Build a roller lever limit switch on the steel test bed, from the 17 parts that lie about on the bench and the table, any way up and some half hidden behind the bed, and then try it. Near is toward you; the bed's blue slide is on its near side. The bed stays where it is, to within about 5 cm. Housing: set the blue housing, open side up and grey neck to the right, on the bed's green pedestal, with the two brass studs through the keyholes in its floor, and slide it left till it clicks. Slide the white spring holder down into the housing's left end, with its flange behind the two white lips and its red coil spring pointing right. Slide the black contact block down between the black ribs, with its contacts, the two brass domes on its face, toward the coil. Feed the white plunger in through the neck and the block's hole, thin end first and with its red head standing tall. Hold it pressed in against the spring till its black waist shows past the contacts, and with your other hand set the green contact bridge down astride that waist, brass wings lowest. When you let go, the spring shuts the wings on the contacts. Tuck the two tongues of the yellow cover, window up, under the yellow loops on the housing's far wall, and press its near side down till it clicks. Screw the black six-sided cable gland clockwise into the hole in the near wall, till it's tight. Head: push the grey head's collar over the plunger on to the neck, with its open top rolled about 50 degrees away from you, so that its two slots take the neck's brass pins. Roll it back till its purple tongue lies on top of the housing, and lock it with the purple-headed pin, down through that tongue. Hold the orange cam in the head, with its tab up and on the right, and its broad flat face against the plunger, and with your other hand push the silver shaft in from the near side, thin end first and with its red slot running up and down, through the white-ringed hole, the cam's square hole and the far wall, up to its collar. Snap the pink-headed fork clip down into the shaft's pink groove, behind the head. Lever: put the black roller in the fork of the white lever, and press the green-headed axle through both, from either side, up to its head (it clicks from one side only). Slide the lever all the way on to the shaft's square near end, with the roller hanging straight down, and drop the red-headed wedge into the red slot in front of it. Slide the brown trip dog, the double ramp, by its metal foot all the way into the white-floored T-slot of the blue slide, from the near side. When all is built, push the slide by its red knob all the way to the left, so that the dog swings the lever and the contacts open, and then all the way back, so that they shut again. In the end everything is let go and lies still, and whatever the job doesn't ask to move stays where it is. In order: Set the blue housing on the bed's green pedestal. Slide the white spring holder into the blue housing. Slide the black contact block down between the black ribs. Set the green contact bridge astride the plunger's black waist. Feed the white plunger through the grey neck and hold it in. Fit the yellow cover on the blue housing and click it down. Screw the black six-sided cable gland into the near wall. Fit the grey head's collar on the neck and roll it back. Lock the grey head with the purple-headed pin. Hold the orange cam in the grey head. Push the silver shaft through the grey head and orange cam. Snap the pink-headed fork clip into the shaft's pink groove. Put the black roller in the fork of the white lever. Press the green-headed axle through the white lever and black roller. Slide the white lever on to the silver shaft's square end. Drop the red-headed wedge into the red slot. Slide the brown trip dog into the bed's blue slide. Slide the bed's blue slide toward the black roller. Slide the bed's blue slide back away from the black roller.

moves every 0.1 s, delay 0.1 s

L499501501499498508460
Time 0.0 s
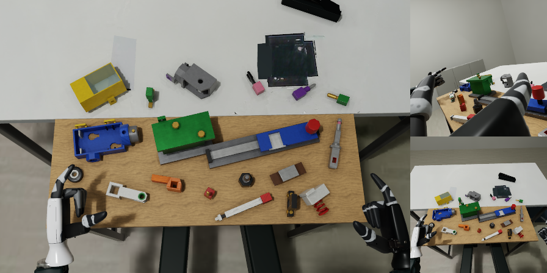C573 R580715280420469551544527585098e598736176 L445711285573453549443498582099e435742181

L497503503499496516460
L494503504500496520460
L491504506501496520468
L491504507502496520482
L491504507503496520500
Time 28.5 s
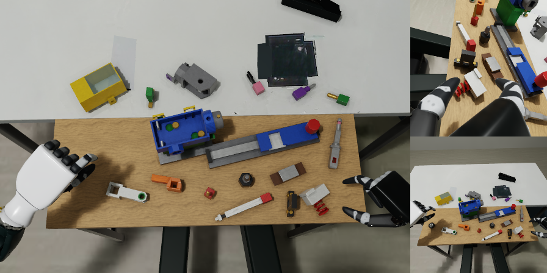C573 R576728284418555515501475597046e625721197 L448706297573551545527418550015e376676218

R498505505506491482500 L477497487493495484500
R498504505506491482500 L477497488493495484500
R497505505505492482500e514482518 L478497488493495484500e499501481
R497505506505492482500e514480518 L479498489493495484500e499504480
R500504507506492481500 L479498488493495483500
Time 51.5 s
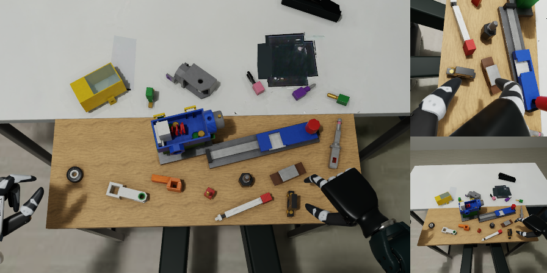C573 R557730286444579522495470595044e624721209 L425698285584501554456444570016e377684193

R506510496490504507500
R505509497488505510500e489512492
R504508498490505508500e487513493
R497509498493502505500
R493509497495501504500
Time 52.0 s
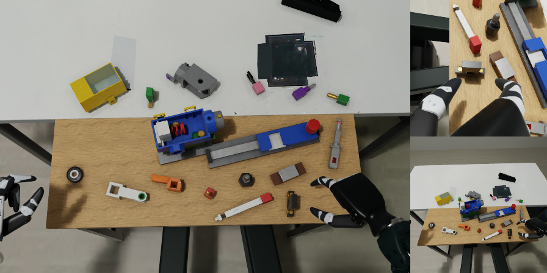C573 R561734284434574513506487599044e621724205 L425698285584501554456444570016e377684193

R494508499496501504500
R493507499496501504500e485513499
R495506499497501502500e485513499
R495503499
R497502499
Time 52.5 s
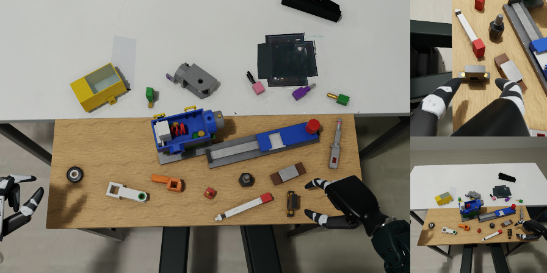C573 R558737283431572510507494600044e617728205 L425698285584501554456444570016e377684193

hold
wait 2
R496506499499501500500
R492510499
R491509498498502501500
R492507499e483512497
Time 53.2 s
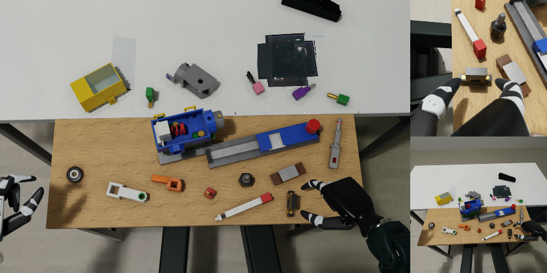C573 R556740283431572509508495600044e614730204 L425698285584501554456444570016e377684193

R493506501e482513498
R489505500
R490505500
R494503501
R495503501
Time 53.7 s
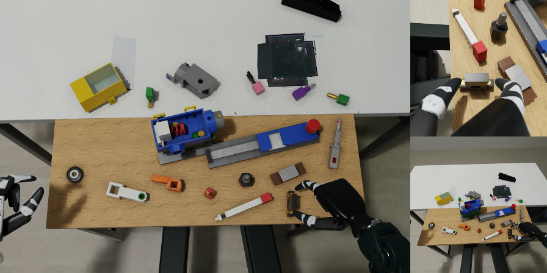C573 R554742283431571510510496599044e609734204 L425698285584501554456444570016e377684193

R496504501e487508498
R496503501501499501460e488507498
R495500500500500502460
R498501499500500501475
R499501499500500500475
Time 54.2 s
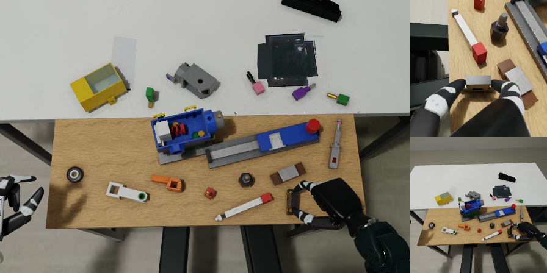C573 R552743284430571510509495599031e605736203 L425698285584501554456444570016e377684193

R499501499499500500475
hold
hold
hold
hold
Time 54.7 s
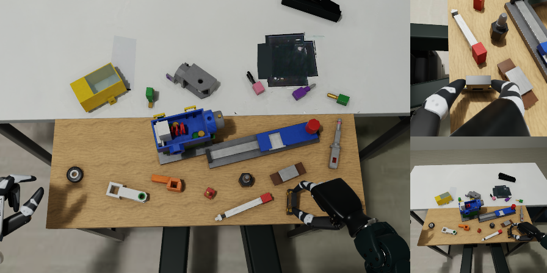C573 R552743284430571510510495599031e605736204 L425698285584501554456444570016e377684193

R499489500
R500477500
R493463507502497500490
R487453514503495500490e496495546
R475452524504494500490e487494562
R465453532505494501490
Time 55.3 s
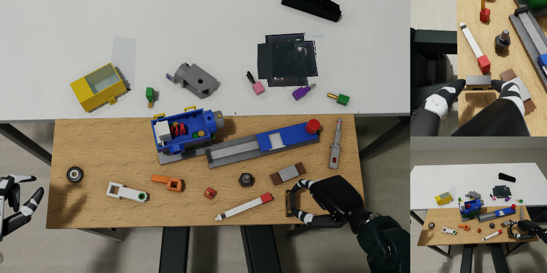C573 R550736283431572503506501600031e606735211 L425698285584501554456444570016e377684193

R462459530505494501490
R467463529505496501490
R470468525504496501490
R471472525503496501490
R470473525503496501490
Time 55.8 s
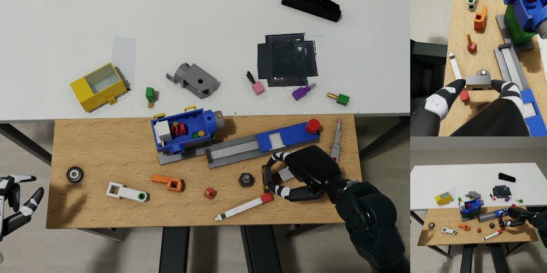C573 R534721295431572499498500600031e598730238 L425698285584501554456444570016e377684193

R470474524503496502490
R468475523502496502490
R468476523502496501490
R468476522502496501490
R468477522502496501490
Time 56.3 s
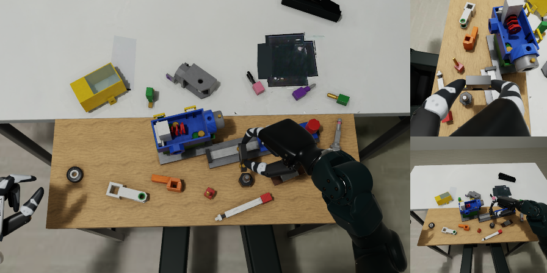C573 R521713305431572494492500600031e587723254 L425698285584501554456444570016e377684193

R467478523502495501490
R467478522502495501490
R466479522502495502490
R466482521502495502490
R470485518502495501490
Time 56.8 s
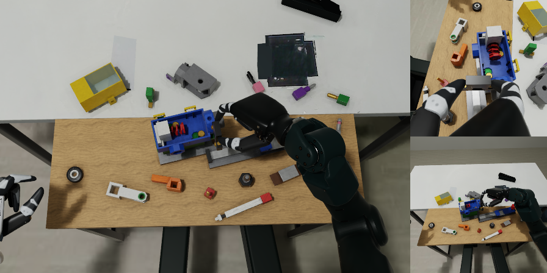C573 R508707315431572490485500599031e576715264 L425698285584501554456444570016e377684193

R479489512501497501490
R483492509501497501490
R485497509501497501490
R486499509501497501490
R488498507501497502490
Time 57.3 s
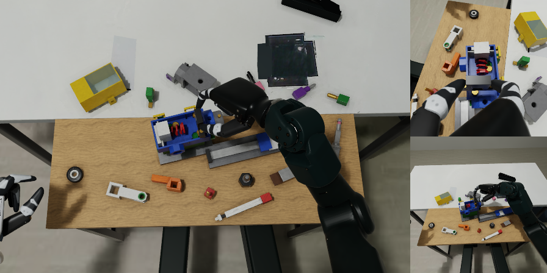C573 R499706321432572486480500598031e569711269 L425698285584501554456444570016e377684193

R492497505
R495499502
R498502501
R499504501
R499505501
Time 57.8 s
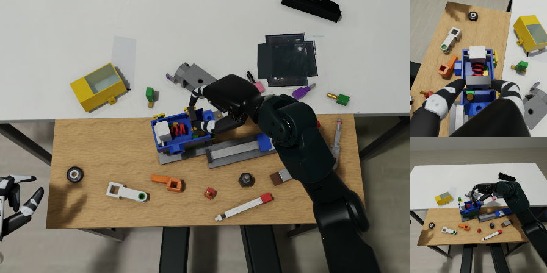C573 R496707322432572485478499597031e567710269 L425698285584501554456444570016e377684193

R499506501
R499503501
hold
R500498501
R500497501
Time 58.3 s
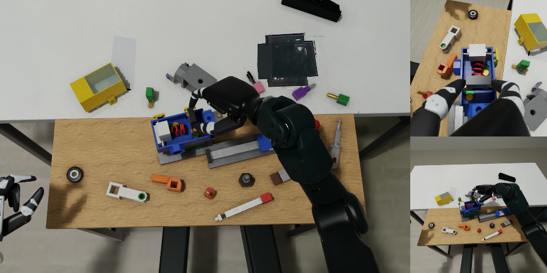C573 R496709323432572485478499597031e567712268 L425698285584501554456444570016e377684193

R500498501
hold
hold
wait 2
R500502500500498501490
R499505500500496502490
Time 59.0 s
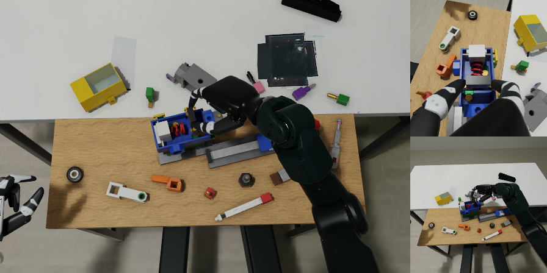C573 R496709322432571485477498597031e567712268 L425698285584501554456444570016e377684193

R499508500499497502490
R500506500
R500503500
hold
hold
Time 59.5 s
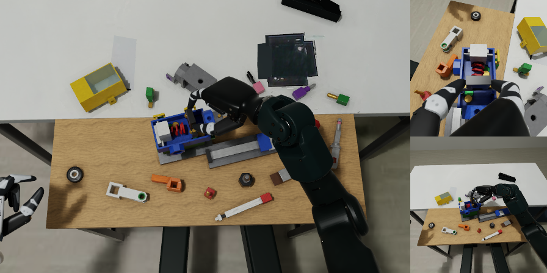C573 R496711322431570482474498596031e567713268 L425698285584501554456444570016e377684193

hold
R501501500500499501490
R502503500
R502505500
R500506500
R500505500
R500505500
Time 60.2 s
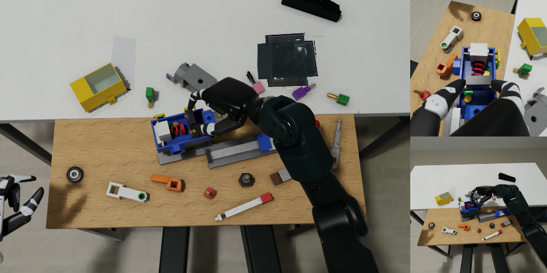C573 R496712322430569482473498596031e567713267 L425698285584501554456444570016e377684193

R500505500e505499500
R500505500e506499501
R503505501
R504506501
R504507501
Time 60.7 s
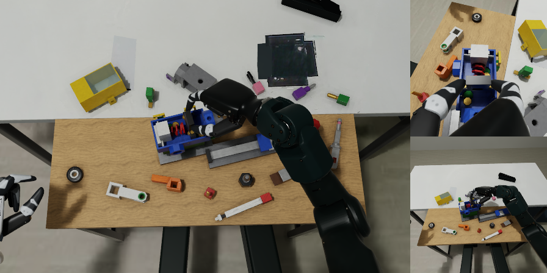C573 R495713322429568481472497596031e568713267 L425698285584501554456444570016e377684193

R503508501
R503509500
R504510500
R504512499498500497490
R500500500500500500490
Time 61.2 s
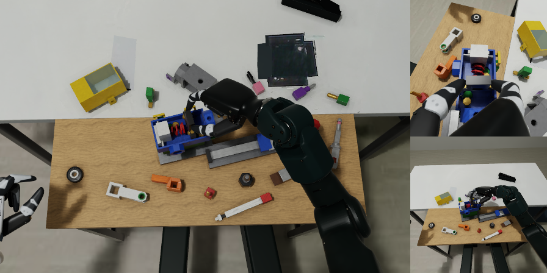C573 R495713322429568482472496596031e568714267 L425698285584501554456444570016e377684193

R500500500
R501502500
R501503500
R501500500
R501498500
R503496501499499498490
R504495502498498497490
R504496502
R503497502
hold
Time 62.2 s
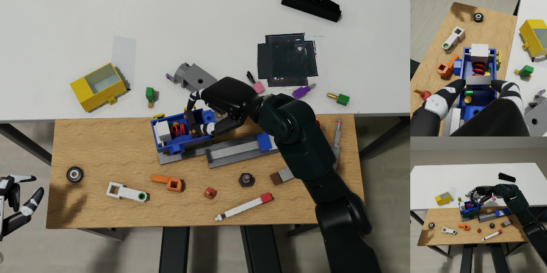C573 R495712322430569479471499596031e568712268 L425698285584501554456444570017e377684193

hold
hold
hold
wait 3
R499499499501505498490
R497497499502509496490
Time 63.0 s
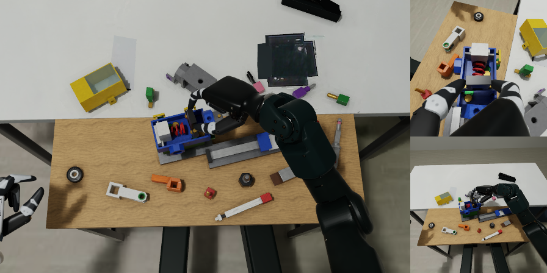C573 R496712323431569479470499596031e569711268 L425698285584501554456444570017e377684193

R497497498502506498490
R497499498
hold
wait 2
R501503500500499500490
R503506500500498501490
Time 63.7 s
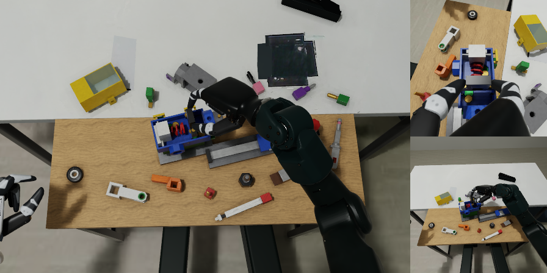C573 R495710322432571486477498597031e568712268 L425698285584501554456444570017e377684193

R504506500
R502506500
R500505499501500501490
R499504499
R500505500
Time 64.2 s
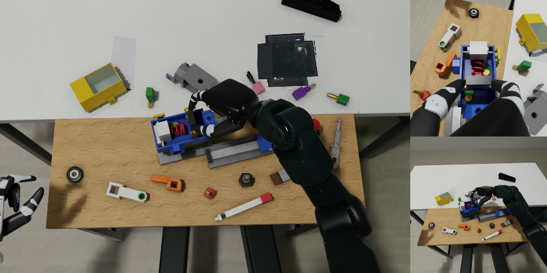C573 R496713322431571485476497597031e569713267 L425698285584501554456444570017e377684193

R500505500
R500505499
R500505499
R500505499
R500505499
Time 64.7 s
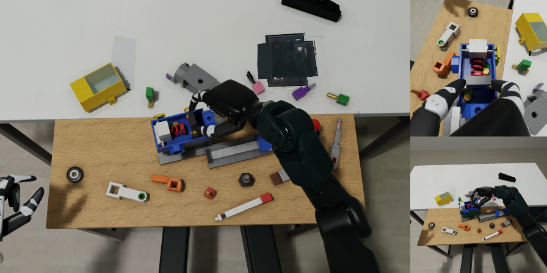C573 R496714322431571486476496597031e569714267 L425698285584501554456444570017e377684193

R500506499
R501506499
R501507500
R500509500
R501510499498502499490
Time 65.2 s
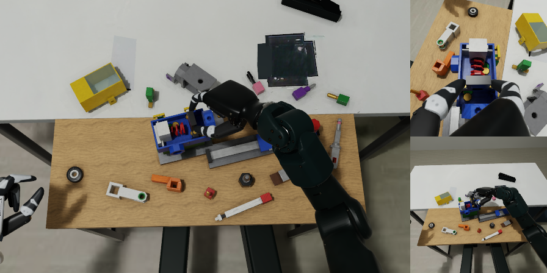C573 R496714322431571486476496597031e569715266 L425698285584501554456444570017e377684193

R500500500500500500490
R500500500
hold
hold
hold
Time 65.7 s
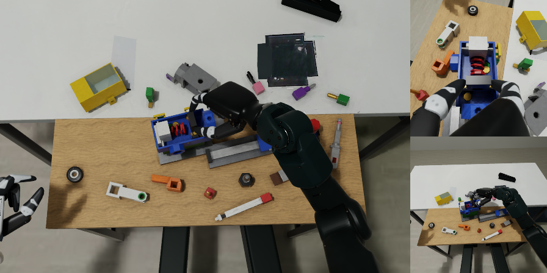C573 R496716322431571486476496597031e569715266 L425698285584501554456444570017e377684193

R499499500
R498498501
R498498501
hold
hold
hold
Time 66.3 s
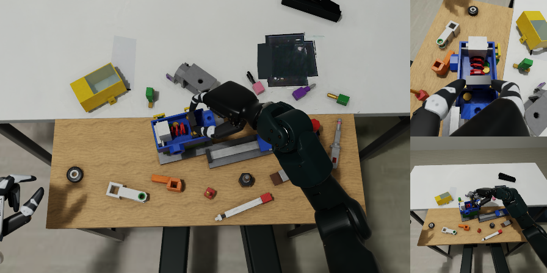C573 R496716323431570485476497597031e569715266 L425698285584501554456444570017e377684193

R500500500
R500501500
R500503500
R500505500
R500507500500502500490
R501507500499504499490
R500500500500500500490
R500500500500500500490
hold
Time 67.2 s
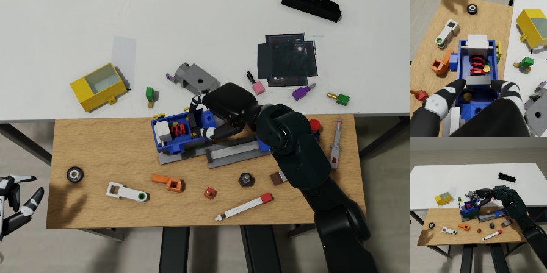C573 R496717322431571486477497597031e569716265 L425698285584501554456444570017e377684193

hold
hold
hold
R501500499
R501499498
